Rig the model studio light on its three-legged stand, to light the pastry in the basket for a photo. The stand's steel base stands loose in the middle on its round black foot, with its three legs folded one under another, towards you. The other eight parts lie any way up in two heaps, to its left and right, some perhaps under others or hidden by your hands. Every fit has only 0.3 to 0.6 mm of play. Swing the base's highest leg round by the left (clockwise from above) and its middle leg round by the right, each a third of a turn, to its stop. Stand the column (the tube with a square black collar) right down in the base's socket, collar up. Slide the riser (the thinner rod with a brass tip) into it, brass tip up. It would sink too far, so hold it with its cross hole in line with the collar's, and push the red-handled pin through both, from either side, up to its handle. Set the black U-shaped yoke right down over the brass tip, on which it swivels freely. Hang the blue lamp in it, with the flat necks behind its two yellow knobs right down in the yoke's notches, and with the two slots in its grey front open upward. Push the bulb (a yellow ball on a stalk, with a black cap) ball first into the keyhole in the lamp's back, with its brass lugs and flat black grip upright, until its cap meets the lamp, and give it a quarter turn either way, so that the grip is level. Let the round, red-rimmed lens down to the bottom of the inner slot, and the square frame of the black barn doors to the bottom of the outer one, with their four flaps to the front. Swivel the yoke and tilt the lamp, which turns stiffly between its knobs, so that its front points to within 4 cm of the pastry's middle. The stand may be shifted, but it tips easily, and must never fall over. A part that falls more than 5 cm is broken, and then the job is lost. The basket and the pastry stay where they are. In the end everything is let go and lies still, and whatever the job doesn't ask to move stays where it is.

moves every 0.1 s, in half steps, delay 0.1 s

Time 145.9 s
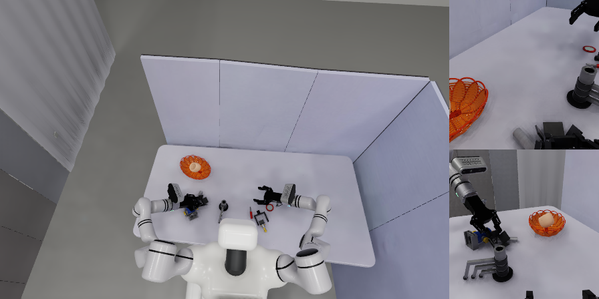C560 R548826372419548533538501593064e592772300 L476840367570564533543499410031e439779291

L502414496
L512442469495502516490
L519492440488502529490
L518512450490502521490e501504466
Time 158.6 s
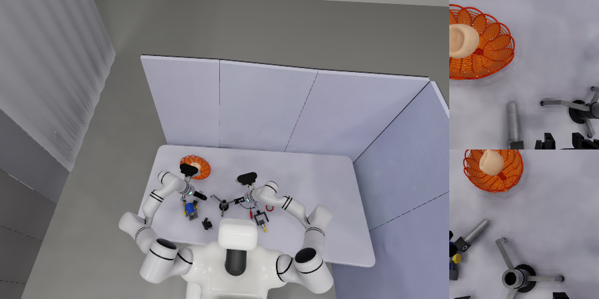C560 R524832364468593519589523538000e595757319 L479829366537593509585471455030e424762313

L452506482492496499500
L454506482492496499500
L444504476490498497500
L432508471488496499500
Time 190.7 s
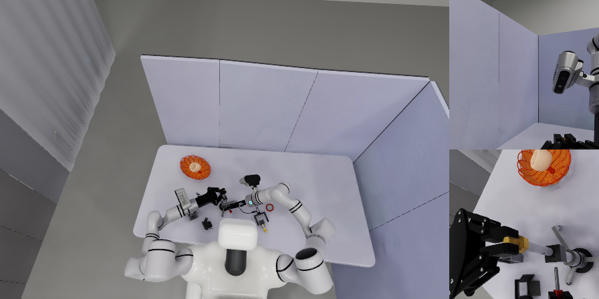C560 R512819351439579503575556535010e597764309 L510794364590501545545499410007e432778277

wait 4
L502500498
L502504498
L500508498
L500508500
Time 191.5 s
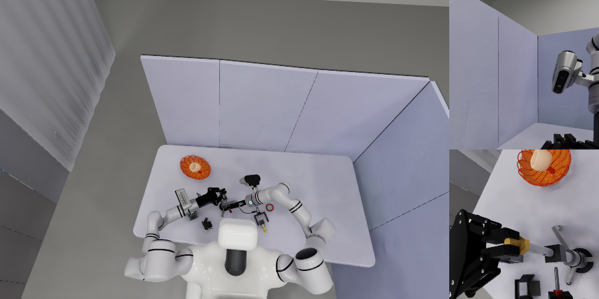C560 R512819351439579503575556535010e597764309 L510795364590501544544500410007e432778277

L502506500
L500508500
L500506500
hold
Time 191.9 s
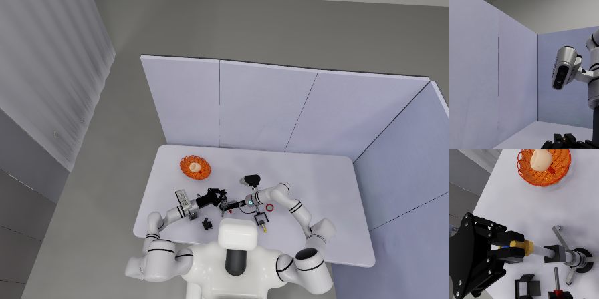C560 R512819351439579503575556535010e597764309 L510797364590501544544499410007e433778277

hold
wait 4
L500508500
L500518500
L500520500502500498493
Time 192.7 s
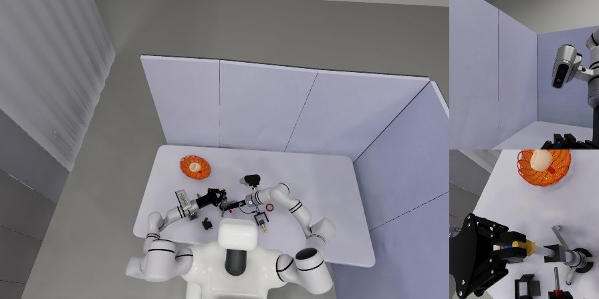C560 R512819351439579503575556535010e597764309 L510798364590501544544500410007e434778277

L500516500
L502510500
L500504500
L500506500
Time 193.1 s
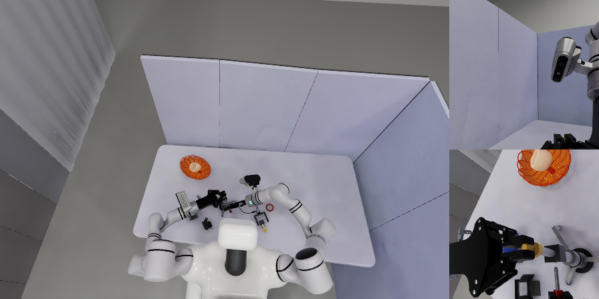C560 R512819351439579503575556535010e597764309 L510801364590499544544500410007e435779279

L500508500
L500510500e491496507
L500510500e489496509
L498508500
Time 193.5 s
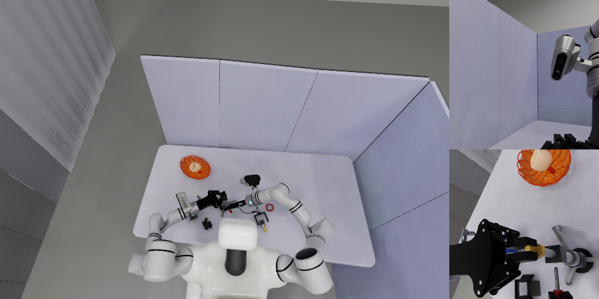C560 R512819351439579503575556535010e597764309 L510803364590499544544500410007e435779280

L500504500
hold
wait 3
R500500502498500498491
R498500504
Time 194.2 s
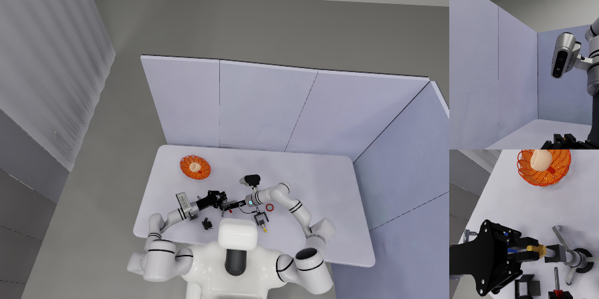C560 R513820351440580503575556535010e597764310 L510803364590499544544500410007e434778280

R495500508
R495500510
R495498510
R494498506
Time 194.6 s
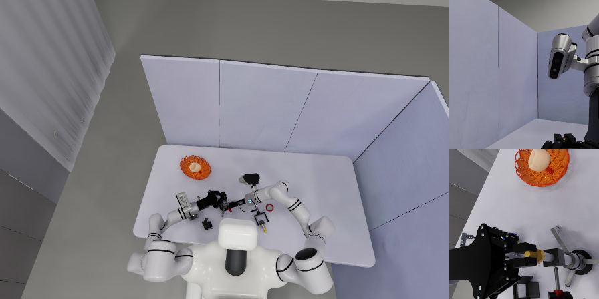C560 R512820352440580502576555535010e596763311 L510803364590499545545500410007e434778280

R496498504
R498498504
hold
hold
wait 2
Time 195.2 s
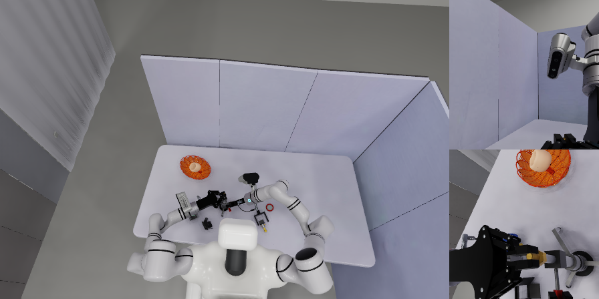C560 R511820353440580502575556535010e595763312 L510803364590499545545500410007e434778280

hold
hold
R498500502
R496500504498502500491
R496500506
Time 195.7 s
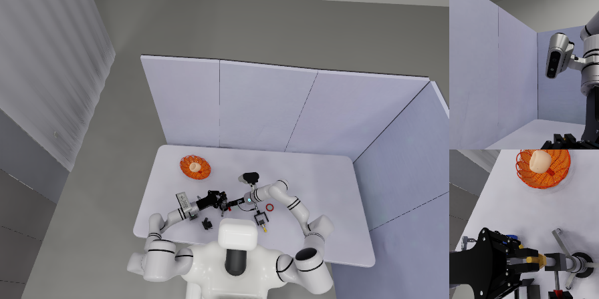C560 R511820353440580502576556535010e595763312 L510803364590499544544500410007e434778280

R496500506498504500491
R496500504
hold
hold
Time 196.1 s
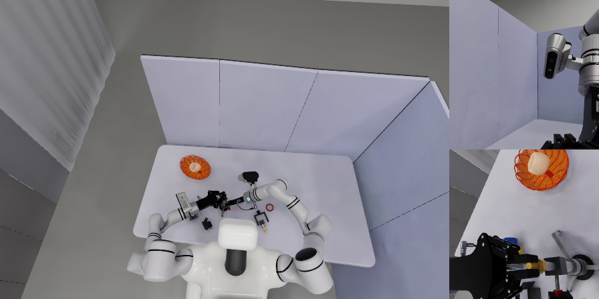C560 R511820354440580503576556533010e594763313 L510803364590499544544500410007e434778280

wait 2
R496500506 L500500500500500498514
R495500512
R495500512
R496500506 L498498502500498500492
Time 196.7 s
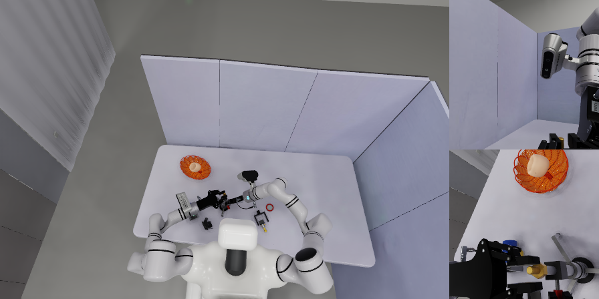C560 R510820356440580503576556532010e593762314 L510803364590499544544500410019e434779280

R496500506 L498500502500498500490
R497500508500498500491 L498502500500500500493
R495500510
R495500508
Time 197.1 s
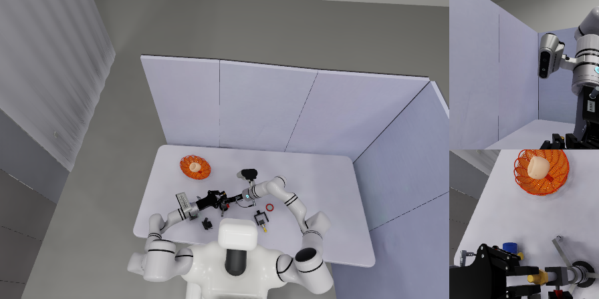C560 R509820358440580503576556533010e592762315 L510803364589499545545499411011e434778280

R496500506 Le488494503
Le488494503
hold
hold
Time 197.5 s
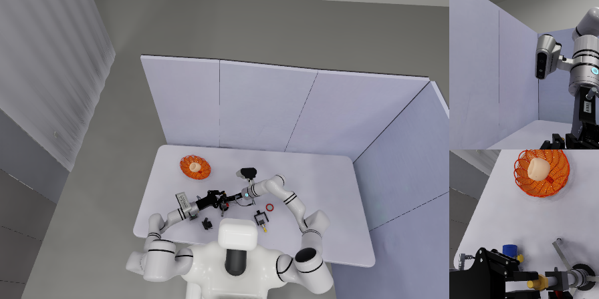C560 R509820359440580502576556533010e592761316 L509803364589499545545500411011e433778281

hold
hold
hold
hold
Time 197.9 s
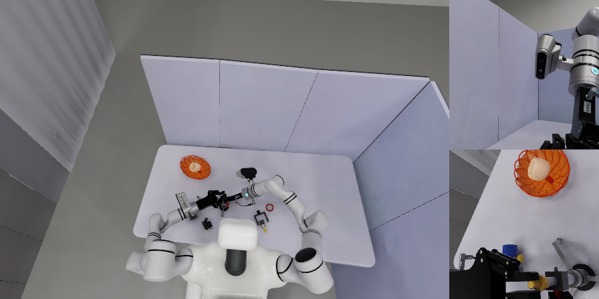C560 R509820359440580502576556533010e592761316 L510803364589499545545500411011e433778281

hold
R500500500500498500514 L500500500500500500507
R500500500500498500512 L500500498500500500507
R500498500500500500509 L500500498500500500505
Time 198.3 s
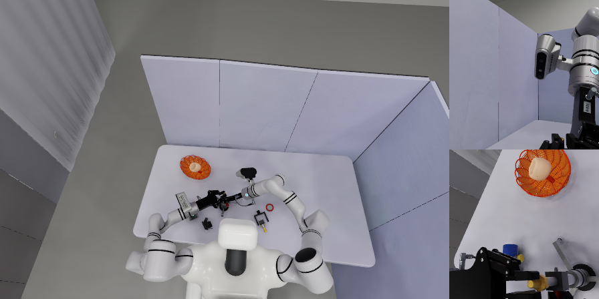C560 R509820359440580502576556534015e591761316 L510803364590499545545500410014e433778281

R500498498
R509494489 L488496495
R519490482 L479490490
R521492482 L477488490
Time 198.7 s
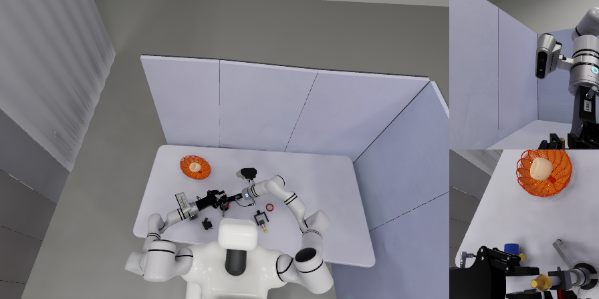C560 R509818357440580502576556534021e592761316 L509802363590499544544500410017e432778280

R515494485 L481492491
R513494487 L483494493
R511494487 L488494495
R509496489 L488492497
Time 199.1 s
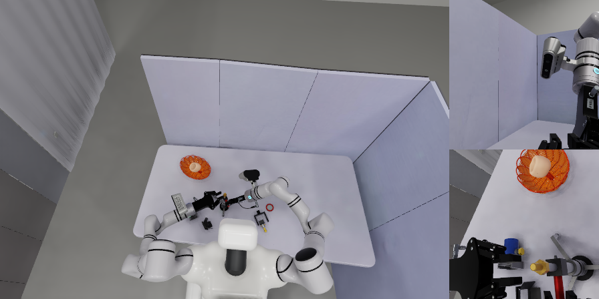C560 R512817355440580502576556534021e595761314 L505801361590499544544500410017e430777278

R507496491 L490494495
R509496491 L490494495
R509496491 L490494497
R506498494 L492496499
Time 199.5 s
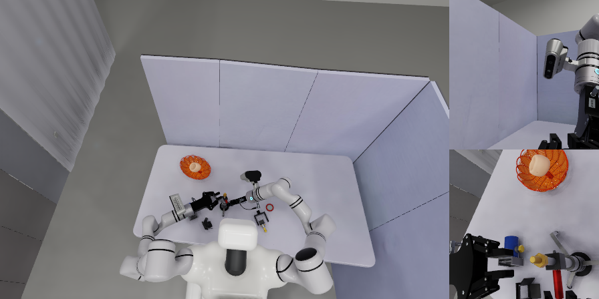C560 R513816353440580502576556534021e597762313 L504800360590499544544500410017e429776277

R504500496 L496498500
hold
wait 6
R527510492503500492492
R555522486507502483492
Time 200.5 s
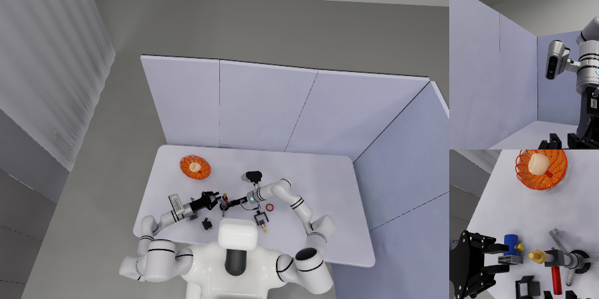C560 R515816352441580503576555534020e598762312 L503799360589499545545500411017e428776276

R571530482508502479495
R547520490507502487500
R547518490505502488500
R557522485507502483500
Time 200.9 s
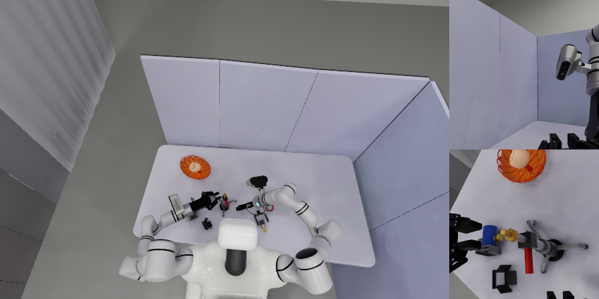C560 R525820350449586507582545536013e603762307 L503799360589499545545500411017e428776276

R571528482508502477500
R545518488505502486500
R545518490505502488500
R559522485507502483500
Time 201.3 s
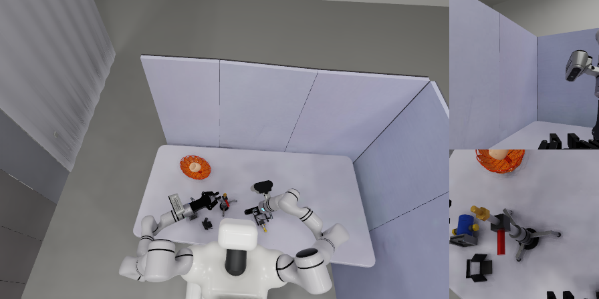C560 R536824347459591512587534536013e608761303 L503799360589499545545500411017e428776276

R573528480508502479500e517508461
R545518488505502486500e508510473
R543520487505502486500
R553522486507500483500
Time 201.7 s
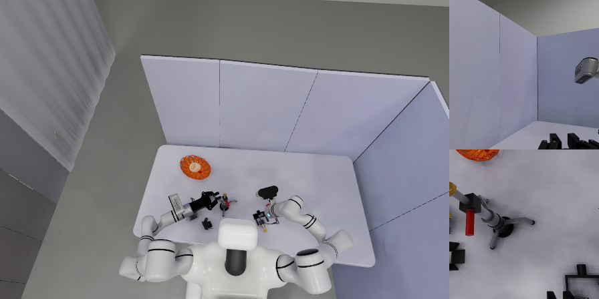C560 R547828344470594516590522536013e611762297 L503799360589499545545500411017e428776276

R567526483507502481500
R547516488505502488500
R537512489503502490500
R535512491503502490500
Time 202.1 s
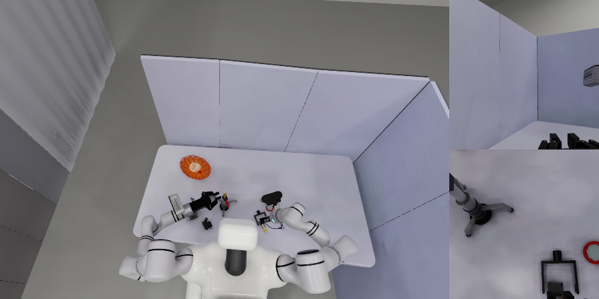C560 R557832341480596520592512536013e614762292 L503799360589499545545500411017e428776276

R533514491503500490500
R528512494503500492500
R522508494504500494500
R518506497502500494500
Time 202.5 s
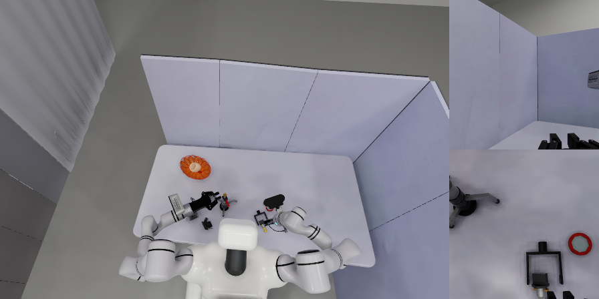C560 R563834340486596522593505536013e615762289 L503799360589499545545500411017e428776276

R514506497
R512504497502500496500e495508488
R512506497e495508486
R508504497502500496500
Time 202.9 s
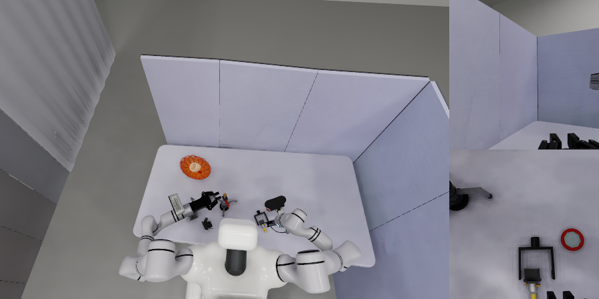C560 R566835339489597523593502536013e615762287 L503799360589499545545500411017e428776276

R510504499
R504502498
hold
hold
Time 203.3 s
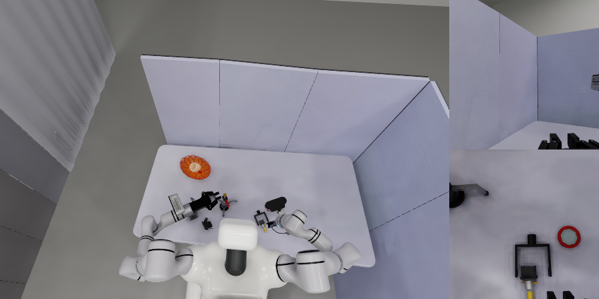C560 R567836338491597524593500536013e615763286 L503799360589499545545500411017e428776276

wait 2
R492518525
R482534548
R478532550
R477528540
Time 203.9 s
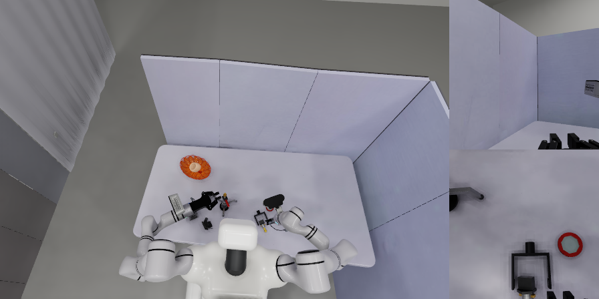C560 R566840344491597524593500536013e612764289 L503799360589499545545500411017e428776276

R484528531
R484526527
R488520523
R489518517
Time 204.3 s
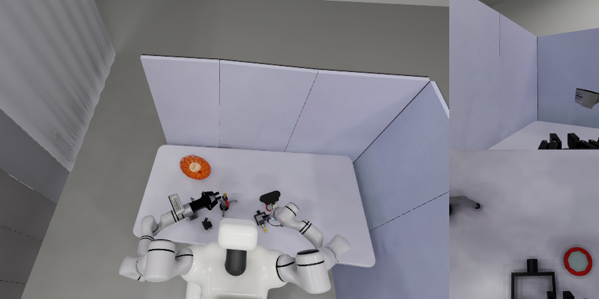C560 R563845350491597524593500536013e609766293 L503799360589499545545500411017e428776276

R493518511
R494516504e488510495
R496512504e489510493
R496512504
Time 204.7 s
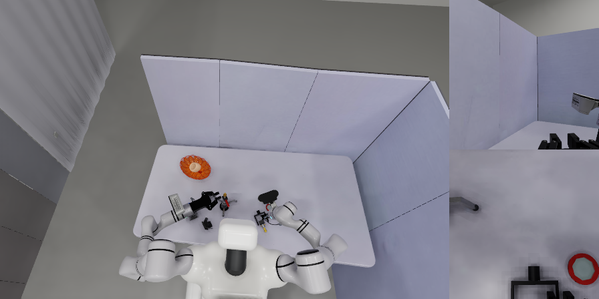C560 R562849351491597524593500536013e607767294 L503799360589499545545500411017e428776276

R498512504
R498512504
R498508502
R498504500500500500487
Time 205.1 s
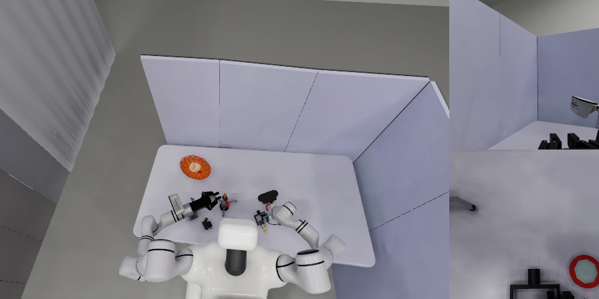C560 R562851352491597524593500536013e605768293 L503799360589499545545500411017e428776276

R498502500502500500487
R500502498500502500494
R500502498
hold
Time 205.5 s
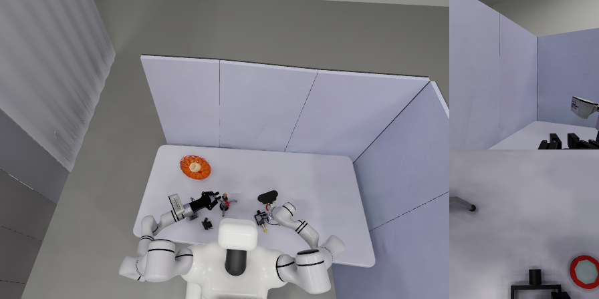C560 R562851352491596525593500536004e605768293 L503799360589499545545500411017e428776276

hold
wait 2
R500478500
R500456500
R498442506
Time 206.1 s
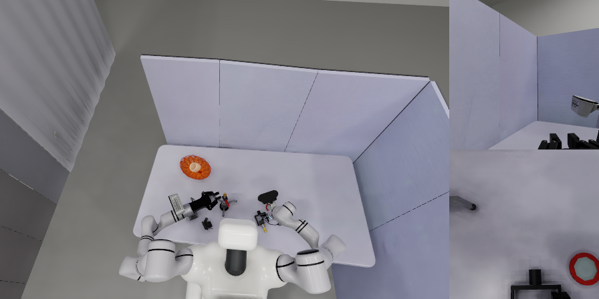C560 R562849352491597524594500535004e606768294 L503799360589499545545500411017e428776276

R500442504
R500464504
R500486504
hold
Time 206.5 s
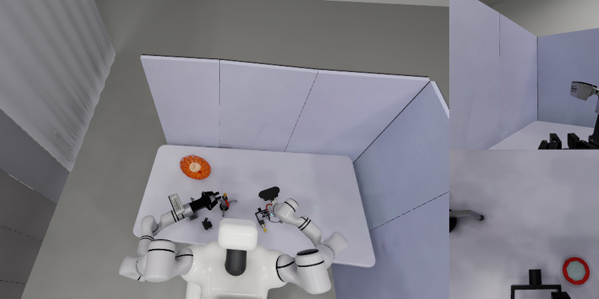C560 R562840352491597524594500535004e607766296 L503799360589499545545500411017e428776276

hold
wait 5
R492492501499508508497 L504518476495496508500
R482486501497514514497 L508536451491494517500
R478484500495518518497 L507550437490494521500
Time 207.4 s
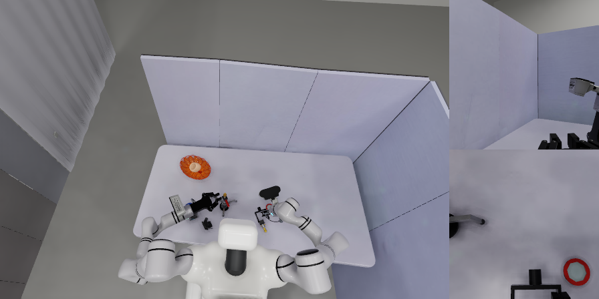C560 R561839353489596524595503532004e607766296 L504801357589502546546500411017e428775272

R478484498493518519497 L503550442488492521500
R478482498493518519497 L505548441487490519500
R478484498493520519497 L503548442487490519500
R478484498493520519497 L503550442488492521500
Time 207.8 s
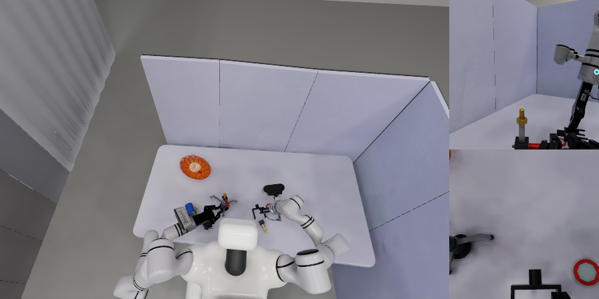C560 R557835353479595523597517519004e607766295 L506810345585518549550500413017e429771257

R476484498491518519497 L505548439490492521500
R476482498491516519497 L505548439490492521500e527474436
R474480498490522523497 L501530464493494513500e521486460
R468476501486526527497 L499510490
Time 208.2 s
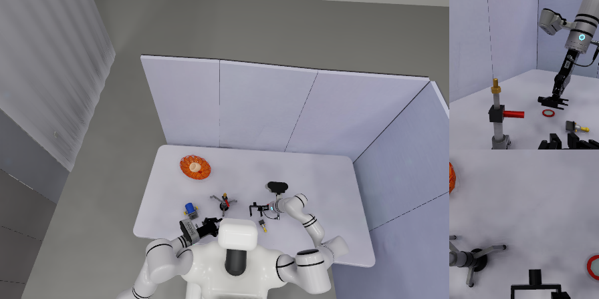C560 R552831353469593521595531505004e606767294 L507819334579533551554500416017e431766246

R468476499484526527497
R466474499484524525497
R464472499482524525497
R466472501482524527497
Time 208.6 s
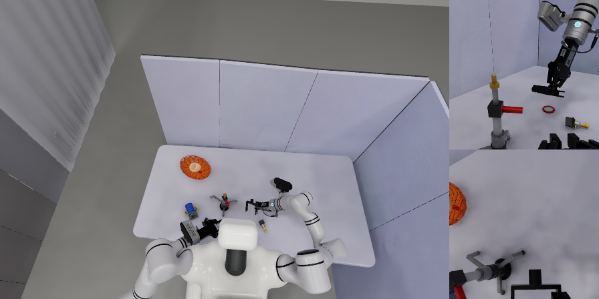C560 R546825354456588519587547483004e605768294 L507819333579534552555501416017e432766244

R464472501480524528497e478512502
R466474499478524526497e478512504
R464472499478522526497
R464470501478520526497
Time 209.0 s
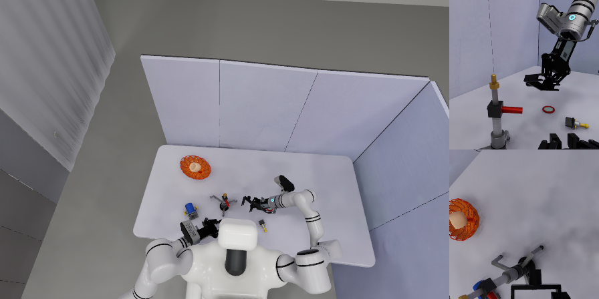C560 R539819354443581516572558461004e601770295 L507819333579534552555501416017e432766244

R464472501478520526497
R464470501476520524497
R464470501474520524497
R464470503474518524497
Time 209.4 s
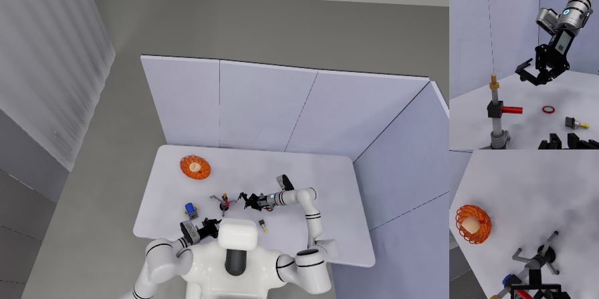C560 R532813355432572512554560441004e599771296 L507819333579534552555501416017e432766244

R464472501474516524497
R464470501474516524497
R464470501472516524497
R464470501472514524497
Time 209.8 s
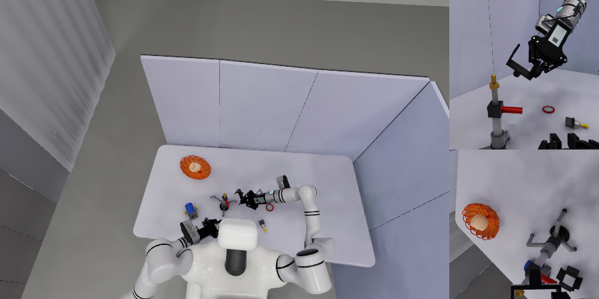C560 R526807355422562509535555424004e596771298 L507819333579534552555501416017e432766244

R464470501470514522497e499496512
R464470501470512522497e501494512
R468470503470512522497
R468470503468512521497
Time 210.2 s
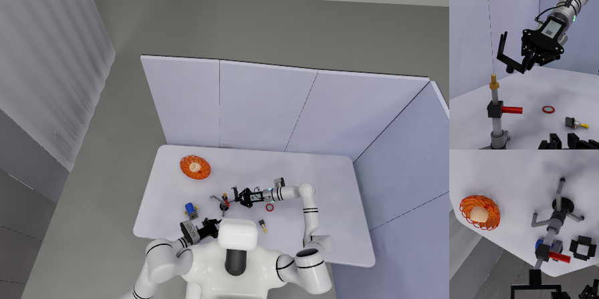C560 R519801355414550505519541411004e595771301 L507819333579534552555501416017e432766244

R466470501468510521497
R466472501470506520497
R478482500481504514497
R482484499485504511497
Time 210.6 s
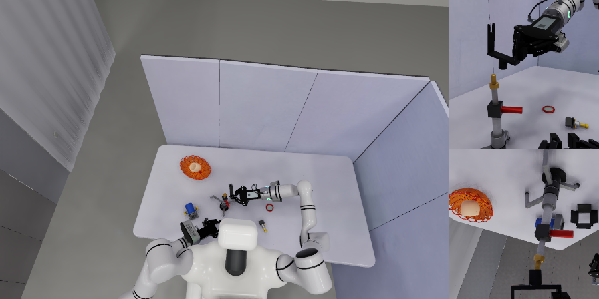C560 R513795356408539501508522403004e592770303 L507819333579534552555501416017e432766244

R482484501483504511497e505494508
R482484501483502511497e507492509
R488488503487502507497
R492494501492502505497
